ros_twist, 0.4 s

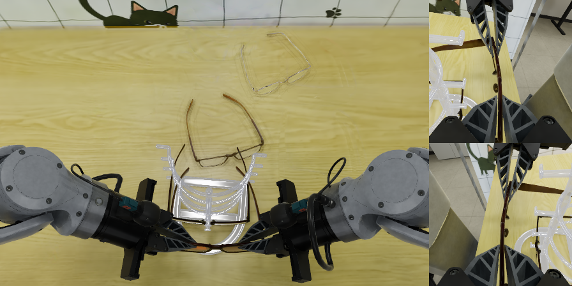R 170 -55 175, -17 75 -63, 98 7 -18, 4. L 170 30 170, -19 -78 -60, -98 9 19, 4. Camera 99 -10 849, 32 0 -95, 0 -100 0

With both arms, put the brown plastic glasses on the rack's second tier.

right_twist: {linear: {x: 0.067, y: 0.028, z: -0.050}, angular: {x: 0.10, y: -0.51, z: -0.12}}
right_gripper: {position: 0.000}
left_twist: {linear: {x: 0.079, y: 0.029, z: -0.041}, angular: {x: 0.10, y: -0.50, z: -0.12}}
left_gripper: {position: 0.000}
